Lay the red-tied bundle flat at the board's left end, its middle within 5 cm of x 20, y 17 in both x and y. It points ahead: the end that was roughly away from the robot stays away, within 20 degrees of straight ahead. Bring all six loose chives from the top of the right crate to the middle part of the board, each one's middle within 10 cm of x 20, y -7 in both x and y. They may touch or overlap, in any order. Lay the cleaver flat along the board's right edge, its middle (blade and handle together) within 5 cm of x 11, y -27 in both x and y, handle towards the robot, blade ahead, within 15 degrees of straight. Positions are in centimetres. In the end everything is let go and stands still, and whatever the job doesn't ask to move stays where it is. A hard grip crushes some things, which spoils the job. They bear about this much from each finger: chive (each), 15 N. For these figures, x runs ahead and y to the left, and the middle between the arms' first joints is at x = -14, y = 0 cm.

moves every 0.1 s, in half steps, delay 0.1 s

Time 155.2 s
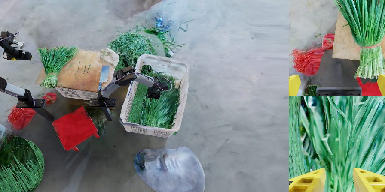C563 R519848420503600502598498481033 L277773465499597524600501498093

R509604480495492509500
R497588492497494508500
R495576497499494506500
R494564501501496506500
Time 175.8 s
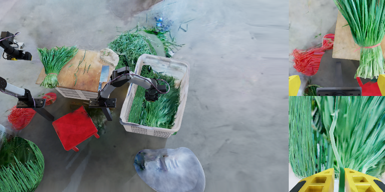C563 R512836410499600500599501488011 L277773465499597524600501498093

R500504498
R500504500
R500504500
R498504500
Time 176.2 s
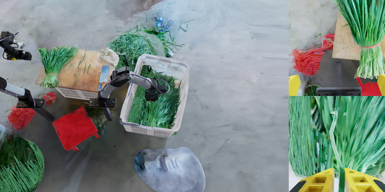C563 R512836410499600499599501488011 L277773465499597524600501498093

R498504502
R498504502
R498504500
R498504502
R498504502
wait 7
R484490514502498502500
R470476531504494501500
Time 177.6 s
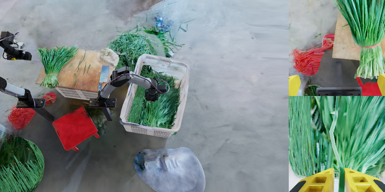C563 R512836410499600499599501488011 L277773465499597524600501498093

R444452560508488501500
R429424583512486496500
R413408597516484496500
R401408601516484500500
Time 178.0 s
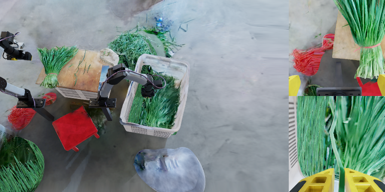C563 R503831419500600501600500496011 L277773465499597524600501498093

R386420595517484504500
R375430590515484506500
R360442580513486508500
R355446573513488506500
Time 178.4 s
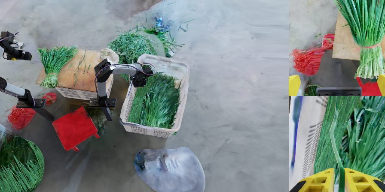C563 R487818435502600507600497509011 L277773465499597524600501498093

R349458560511496507500
R346464552507502507500
R344476540505506507500
R343486530503508508500
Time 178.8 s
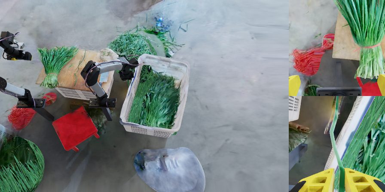C563 R463811446501599512598497518011 L277773465499597524600501498093

R343496518503512508500
R346500512501514506500
R354502509501516504500
R362504508500518502500
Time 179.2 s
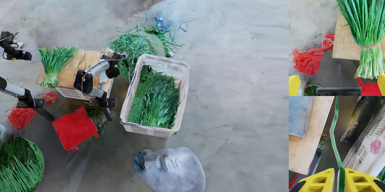C563 R435811451498599514597498524011 L277773465499597524600501498093

R368506509500522500500
R372506510500524500500
R369504517502526500500
R368506521502526500500
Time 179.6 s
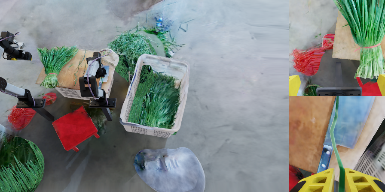C563 R410812451497599512596500528011 L277773465499597524600501498093

R361508532506526499500
R355506545512526500500
R368518549517524504500
R381536547517524504500
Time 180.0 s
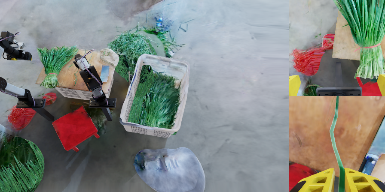C563 R387816450500600507596498527011 L277773465499597524600501498093

R413544541517522504500
R429544540517518506500
R447534540517514508500
R461530536515510506500
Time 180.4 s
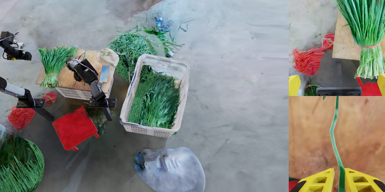C563 R375825452502600509598496521011 L277773465499597524600501498093

R472526528511506505500
R481524521508504503500
R488516516506504501500
R494510513506502499500
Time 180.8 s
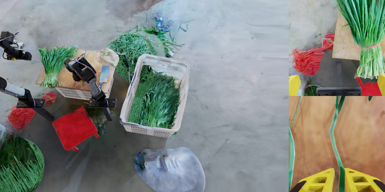C563 R370829454500599512598498518011 L277773465499597524600501498093

R495504511
R497504510
R499504510
R499504510
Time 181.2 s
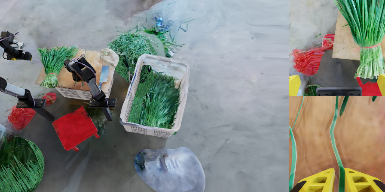C563 R370829455499599513598498518011 L277773465499597524600501498093

R499502510
R501500508
R501498506
R499498504
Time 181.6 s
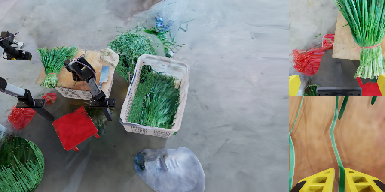C563 R370830456500599514598497518011 L277773465499597524600501498093

hold
hold
hold
R498498500500500502515
R498498502500500502515
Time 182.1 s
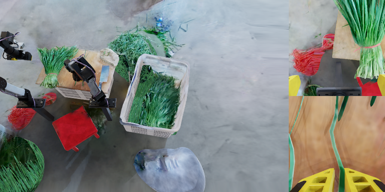C563 R370830456501599514598497518013 L277773465499597524600501498093

R500498500500500502510
R500498500
hold
hold
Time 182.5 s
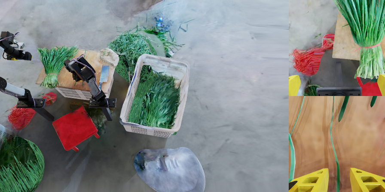C563 R370830456500599514598497518025 L277773465499597524600501498093

R500474500500502502500
R500448498
R504410501504506501500
R508380503507508503500
R540376500504512501500
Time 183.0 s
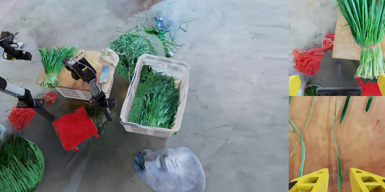C563 R369823457498599516599499517025 L277773465499597524600501498093

R574384496502512498500
R612406492499512494500
R626420490499508492500
R630428492499504492500
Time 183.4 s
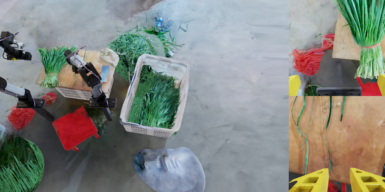C563 R378805459497598521600502507025 L277773465499597524600501498093

R626430492499500494500
R620430495499498496500
R614430494500494498500
R594438493498490500500
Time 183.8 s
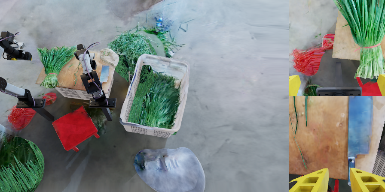C563 R400794461501597524600499497025 L277773465499597524600501498093

R576448491498488500500
R549460489498486502500
R535470489498486502500
R513478490499486504500
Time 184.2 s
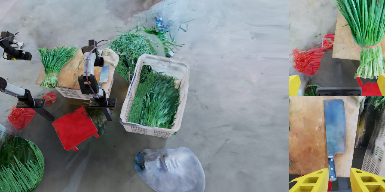C563 R415787462503597524600498494025 L277773465499597524600501498093

R501484492501488504500
R493488495501490504500
R493490495501492504500
R493490497501494504500
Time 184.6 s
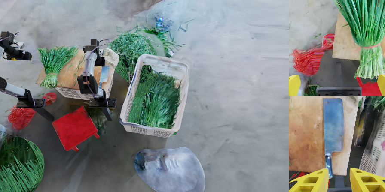C563 R416786461502597523600498498025 L277773465499597524600501498093

R493490497503494504500
R496490499
R498494498
R498494500
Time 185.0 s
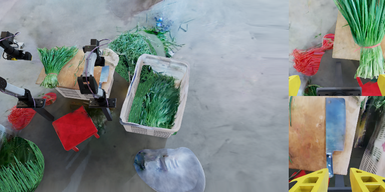C563 R416785461500597523600500500025 L277773465499597524600501498093

hold
hold
hold
hold
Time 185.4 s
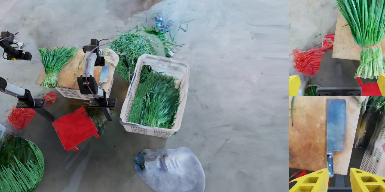C563 R416785461500597524600500501025 L277773465499597524600501498093

hold
hold
hold
hold
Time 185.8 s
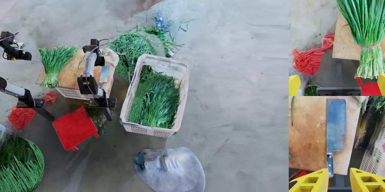C563 R416785461500597524600500501025 L277773465499597524600501498093

hold
hold
hold
hold
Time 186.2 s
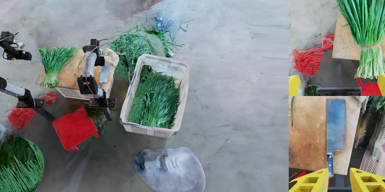C563 R416785461500597524600500501025 L277773465499597524600501498093

hold
hold
hold
hold
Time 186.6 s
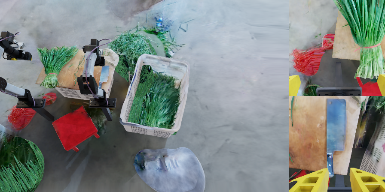C563 R416785461500597524600500501025 L277773465499597524600501498093

done
